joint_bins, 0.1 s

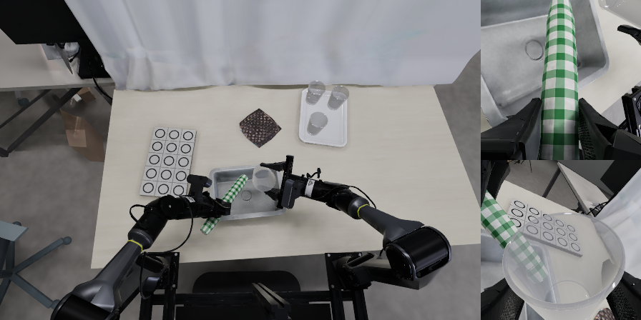R joints 3 90 -32 -61 -52 -3, 265 -25 194, 34 90 -27, 81 -14 57, 63. L joints -24 67 -32 -52 43 23, 183 98 161, 20 -63 -75, -29 -77 57, 31. Camera 11 59 981, 36 -2 -93, 0 -100 2

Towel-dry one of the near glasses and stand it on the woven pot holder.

127 128 128 127 128 170 56 140 127 136 113 130 163 0
